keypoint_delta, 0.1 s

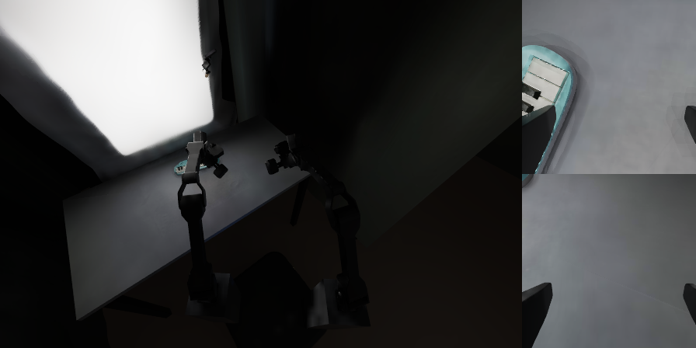R 65 732 648, -46 71 54, 82 12 56, 86. L -239 804 689, 19 90 40, 71 16 -69, 86. Camera 863, -1 78 62, 100 1 0

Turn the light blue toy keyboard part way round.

R502500501497500498505500502 L498491491504500497498498504
